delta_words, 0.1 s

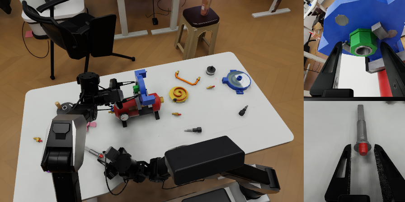R -197 781 267, -84 32 44, 46 1 89, 30. L -74 631 492, 89 18 43, 20 67 -71, 51. Camera 805, 0 82 57, 100 0 0

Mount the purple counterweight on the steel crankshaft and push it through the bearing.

R right 0 close 4 L right 0 open 1
